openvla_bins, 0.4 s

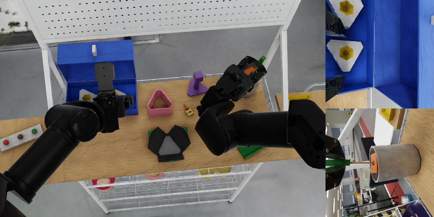R 277 -128 997, 62 -44 64, -70 -68 21, 11. L -150 -33 1096, -4 -19 98, 100 -7 3, 68. Camera 1100, 0 -43 -90

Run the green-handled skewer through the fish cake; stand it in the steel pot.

127 131 136 129 128 127 0 127 127 133 128 128 128 185
